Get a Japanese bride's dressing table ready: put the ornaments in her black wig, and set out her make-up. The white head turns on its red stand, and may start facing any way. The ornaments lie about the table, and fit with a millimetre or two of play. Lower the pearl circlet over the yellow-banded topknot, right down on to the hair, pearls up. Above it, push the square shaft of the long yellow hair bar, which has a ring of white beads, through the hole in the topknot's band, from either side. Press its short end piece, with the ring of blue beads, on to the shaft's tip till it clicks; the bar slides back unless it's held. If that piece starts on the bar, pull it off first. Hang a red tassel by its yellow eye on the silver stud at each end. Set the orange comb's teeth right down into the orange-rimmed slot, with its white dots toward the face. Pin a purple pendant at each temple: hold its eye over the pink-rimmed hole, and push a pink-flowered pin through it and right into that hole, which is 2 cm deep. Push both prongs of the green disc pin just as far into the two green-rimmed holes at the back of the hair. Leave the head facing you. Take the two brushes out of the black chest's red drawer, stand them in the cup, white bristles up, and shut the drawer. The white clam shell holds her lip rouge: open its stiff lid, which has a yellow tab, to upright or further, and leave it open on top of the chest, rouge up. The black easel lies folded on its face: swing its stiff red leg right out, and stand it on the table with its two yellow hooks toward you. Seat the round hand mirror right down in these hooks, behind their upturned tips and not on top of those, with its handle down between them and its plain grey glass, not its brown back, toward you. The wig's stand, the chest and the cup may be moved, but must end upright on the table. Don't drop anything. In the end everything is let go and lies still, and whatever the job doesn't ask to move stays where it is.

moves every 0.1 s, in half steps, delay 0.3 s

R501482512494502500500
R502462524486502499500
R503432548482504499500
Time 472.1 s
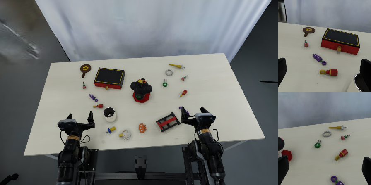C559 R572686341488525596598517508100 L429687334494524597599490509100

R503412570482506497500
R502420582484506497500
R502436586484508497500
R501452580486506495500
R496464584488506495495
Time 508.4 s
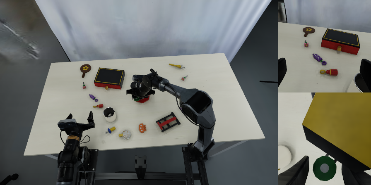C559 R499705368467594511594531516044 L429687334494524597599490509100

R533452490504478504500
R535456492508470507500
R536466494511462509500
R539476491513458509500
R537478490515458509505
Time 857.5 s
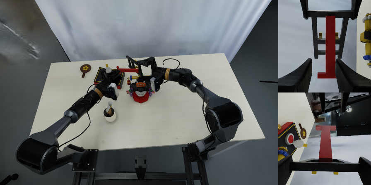C559 R503656380410523537484404523088 L479655374562508578515596478029

R493490485500494502490 L486508477
R499494492 L487510479
R500496498 L489510481
L487510479
L487508479
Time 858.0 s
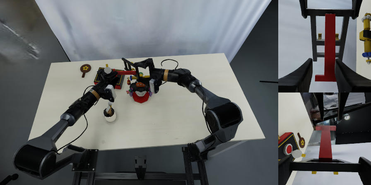C559 R500654375407521530486404523088 L476654371562507578516596479028

L487510479
L489510481
L493510485
L497510490
L499512492
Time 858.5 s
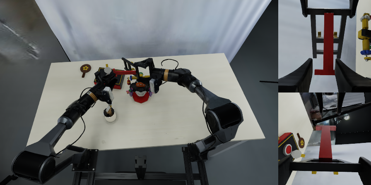C559 R500654375407521530486404523088 L474654368562507578516596479028

L498512494
L496512494
L496512494
L498510496
L498506498
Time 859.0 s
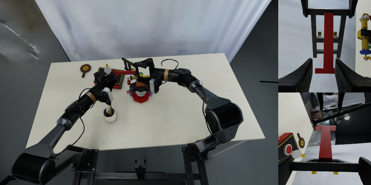C559 R500654375407521530486404523088 L474654367562508578515596478028

hold
hold
hold
hold
R507498520498510504490
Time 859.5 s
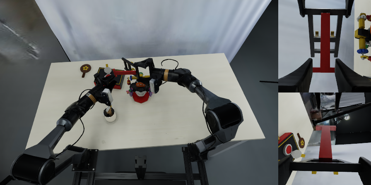C559 R500654375407521530486404523088 L474655366562509578515596478028

R513496541494518506490
R522494566489530507490
R530494582485538511490
R525500568487532509490
R533504570485534509490
R539506577483536511490
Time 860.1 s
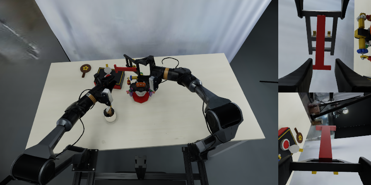C559 R501652380410520538490404526088 L473655366562509578515596478028

R532506560485528509490
R538508565483532509490
R543508569481536511490
R553510578479542515490
R561514582479544515490
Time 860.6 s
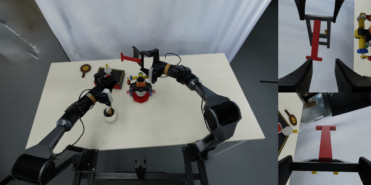C559 R507652394420519557503406535088 L473655366562509578515596478028

R565518579477544516490
R565520573477544516490
R568524567475542516490
R568526563475542516490
R570528557475542516490
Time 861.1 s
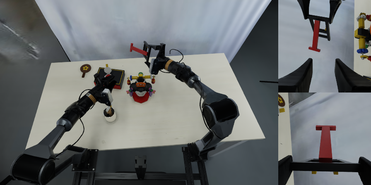C559 R518654408437521575523413544088 L473655366562509578514596478028

R571532553475542516490
R569534547475542516490
R569538543475540516490
R570540535475540518490
R572544531473540518490
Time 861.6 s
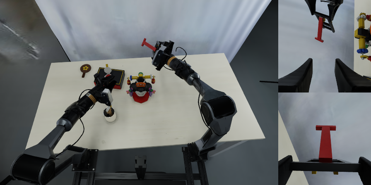C559 R529658418456528585543423547088 L473655366562509578514596478028

R568544525473540518490
R565546520473538518490
R561548516473538518490
R559550512473538518490
R558552506473538518490
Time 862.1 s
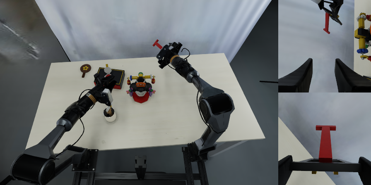C559 R542665423477540589564438545088 L473655366562509578514596478028

R556552502473536516490
R552554496471536518490
R551554491471536518490
R547556487471536518490
R543556483471534518490
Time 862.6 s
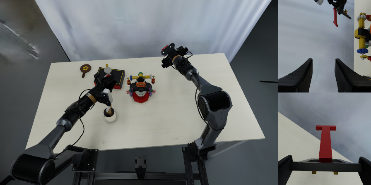C559 R552674424494555583581454536088 L473655366562509578514596478028

R540556479469534518490
R536556476469534518490
R530556472467534518490
R528556468467534518490
R523554463467532518490
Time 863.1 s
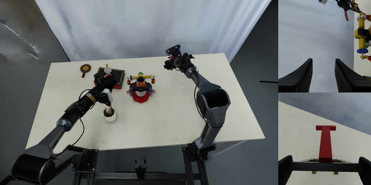C559 R560683420505571570594472521088 L473655366562509578514596478028

R519552459467532518490
R515550457465530518490
R511548455465530518490
R507546452465528518490
R503540454467526516490
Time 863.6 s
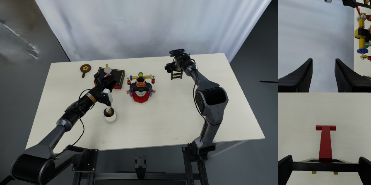C559 R563693413509586551599487503088 L473655366562509578514596478028

R502532464473520510490
R502530470479516509490
R504528476483512507490
R505526480486510505490
R505526482486508505490
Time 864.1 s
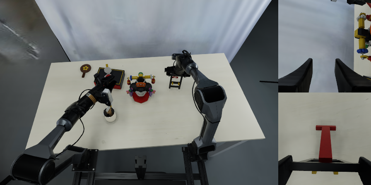C559 R562699404507595530599497487088 L473655366562509578514596478028

R507524486488506503490
R509524491490506501490
R509524493492504499490
R509526493494504500490
R508524495494502500490
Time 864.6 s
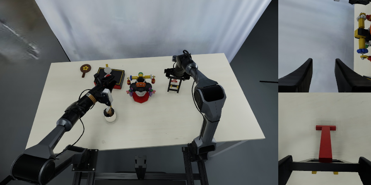C559 R562701401504597523598500482088 L473655366562509578514596478028

R508520495
R508520495
R508518495
R508516495
R508516495
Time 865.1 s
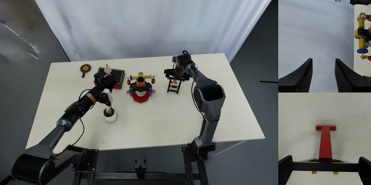C559 R561703400504598522598501480088 L473655366562509578514596478028

R508514495
R506510496
R502506500
hold
hold
hold
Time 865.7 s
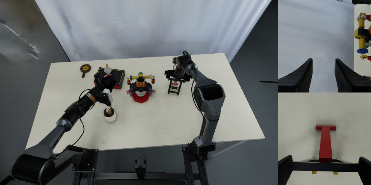C559 R563705399504598519598500479088 L473655366562509578514596478028

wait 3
R500504500
R500510502
R500512500
R500510500
R500504500
R500500500
hold
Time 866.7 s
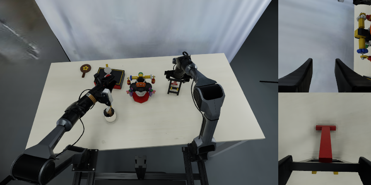C559 R562706400504598520598500479088 L473655366562509578514596478028

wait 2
L491506519492494495500
L483512539485490491500
R500500500500500500514 L472520562477484484505
L465526578473480480505
R500500500500500500496 L469522566479484483500
R500498500 L465522566479484483500
R500494498500500500504 L459524569477482478500
R500494498500500500508 L464520562479482481500
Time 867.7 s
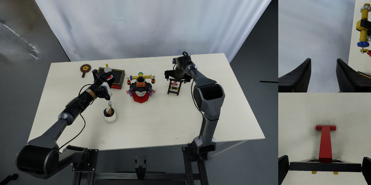C559 R562706400504598520598500479096 L469659375557513581523592469032

R500484496500500500508 L464526562479484481500
R498474494 L457530565479482481500
R499470492 L460530559481484481500
R499464492 L456532559481482481500
R499462490 L454536561481482479500
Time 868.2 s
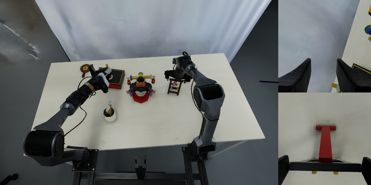C559 R562706400504598520598500479099 L462664387549519585538583460032

R497464490 L456532555483482481500
R497474492 L452536555481482479500
R496482496 L448538557482480477500
R496486496 L448536553483480479500
R496488496 L447542548483480481505
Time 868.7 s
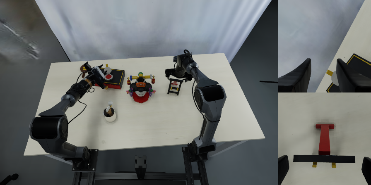C559 R563701399505598520598500479099 L453672397541525588553572455032

R496488496 L444544550483480479505
R496488496 L445542546483480479500
R496490498 L443546544483480479500
R496494498 L441550544485478479500
L443548540485480479500
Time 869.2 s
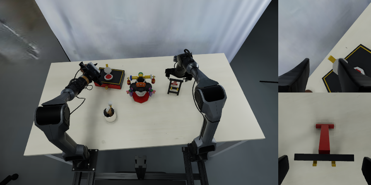C559 R563700399505598520598500479099 L442680407533530589568558455037

L441552538485480479500
L437552538486478477500
L442552534487480479500
L440554530487478479500
L438556530487478479500
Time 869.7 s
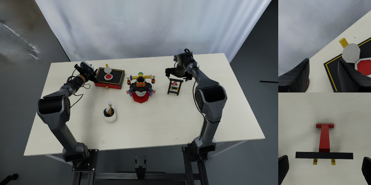C559 R563699398504598520598500479099 L431691414525536590582542461037

L438554528487478479500
L434556526488478477505
L434558522488476477505
L437558520489478479500
L441560516489480481500
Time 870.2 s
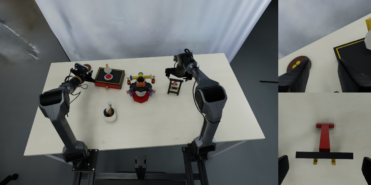C559 R563699398504598520598500479099 L419702419518541589592526470038

L443556514491480481500
L449548511491482483500
L457540509493484485500
L471524510497488490500
L477522508497492492500
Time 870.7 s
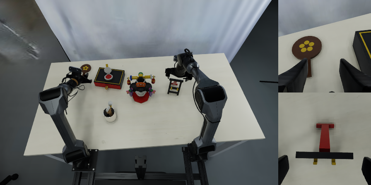C559 R563699398504598520598500479099 L406716421510547588598510483041

L480520507496492494500
L478518506496492494500
L482518505496492496500
L482518505498494496500
L484516505498494496500
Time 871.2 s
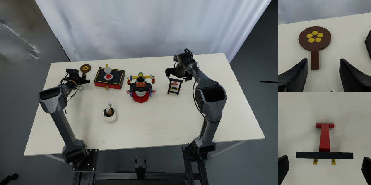C559 R563699398504598520598500479099 L402720422508549587599504489041

L481516507498494494500
L483512507498494494500
L487508507
L494504506
L498504504
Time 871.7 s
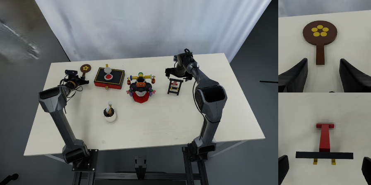C559 R563699398504598520598500479099 L399723422506550586600500493041

L498504504
L498502504
L498502504
hold
hold
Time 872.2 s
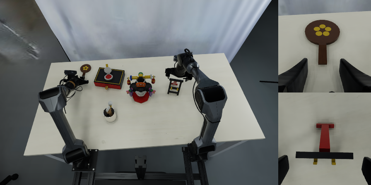C559 R563699398504598520598500479099 L398724422506550586600499493041

hold
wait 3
L503508514
L506514526
L505522538502500500495
L509526545500500500495
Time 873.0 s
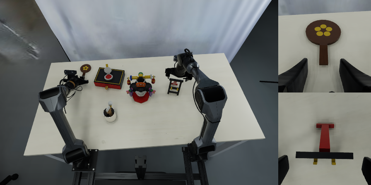C559 R563699398504598520598500479099 L398724423506550586600500494041

L509524545
L507520541
L506514530
L506510524
L507506515
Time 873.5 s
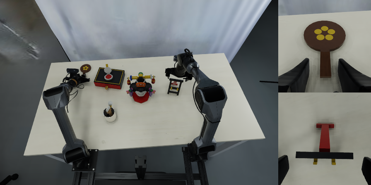C559 R563699398504598520598500479099 L398729431505550586600500494037

L506502506
L506500502
L506500502
L506498502502500500489
L506498500502500500489
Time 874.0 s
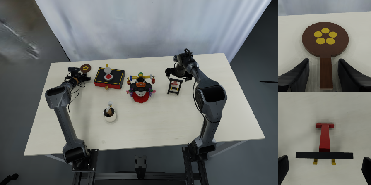C559 R563699398504598520598500479099 L398731434505551586600500495037

L504498500502502500495
hold
hold
hold
L502500498500500500480
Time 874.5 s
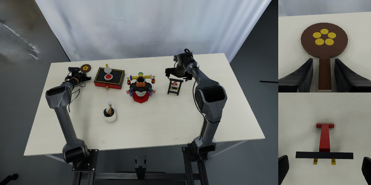C559 R563699398504598520598500479099 L398731435505550586600500494027

L500500498500500500480
L500500498500500500492
L500502498500500500492
L500502500500500500492
hold
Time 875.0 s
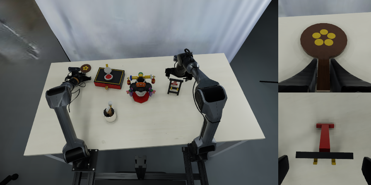C559 R563699398504598520598500479099 L399731435505550586600500494015

hold
L498484498
L496466498
L496452498
L496438500
L494444504
L492456505
L492472505
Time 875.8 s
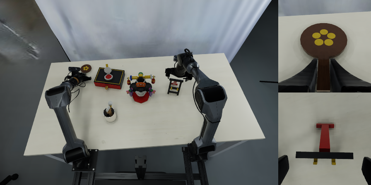C559 R563699398504598520598500479099 L400729434506552585600499493015

L492478505
L492478505
L492478505
L492478505
L494482506
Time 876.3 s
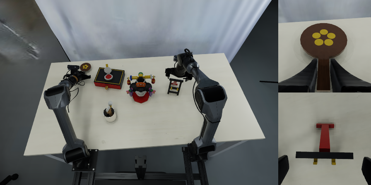C559 R563699398504598520598500479099 L400725434506551586600499493015

L496488504
L498492504
L500496504
L500496502
hold
